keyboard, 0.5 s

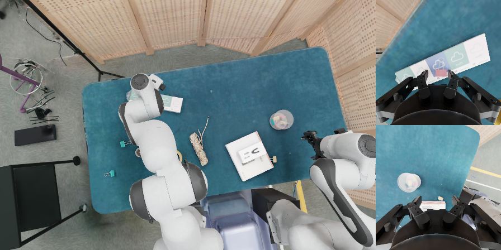R 534 970 16, 0 100 0, 41 0 -91, 85. L -184 1132 264, -1 100 0, 82 1 -57, 56. Camera 1181, 0 99 12, 100 0 0

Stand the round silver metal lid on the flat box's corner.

R> x1 L> a24 r12 s99 q21 z10
